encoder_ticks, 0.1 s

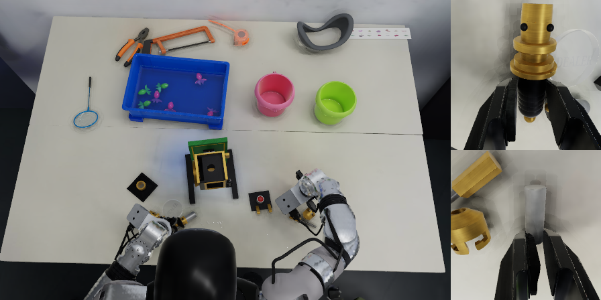R joints -63 -57 78 40 -14 -26 51, 281 -253 13, 0 0 -100, 82 57 0, 14. L joints -4 32 -25 -29 -107 -1 81, 192 125 20, 29 -3 -96, 80 -55 26, 25. Camera 24 -32 1079, 35 0 -94, 2 -100 1
1330,1394,2932,2499,1884,1755,2624,14,1997,2407,1766,1718,835,2035,2964,25

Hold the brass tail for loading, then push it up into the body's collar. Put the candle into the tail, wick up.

1321,1354,2923,2438,1900,1771,2653,0,1999,2424,1787,1682,813,2036,2995,0
